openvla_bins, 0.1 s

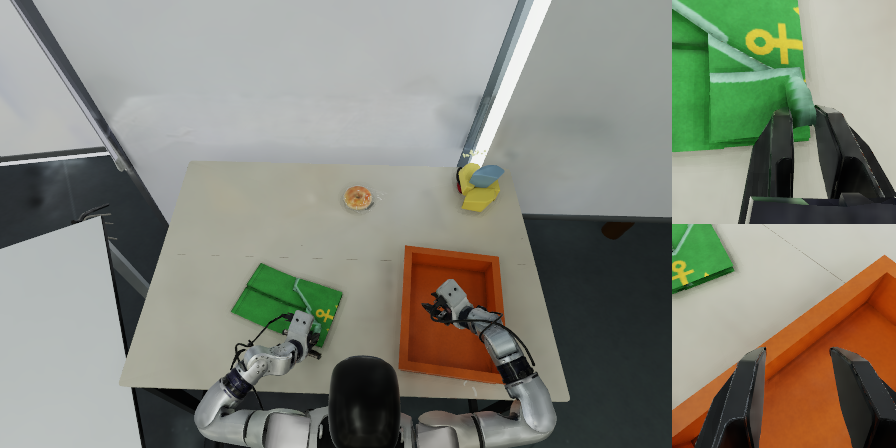R 238 194 1010, -56 -17 81, 73 -56 38, 36. L -58 295 1066, 42 -9 91, 89 24 -39, 12. Camera 1122, 0 -55 -84

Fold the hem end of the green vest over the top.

128 128 128 128 128 128 112 124 123 125 125 140 121 0
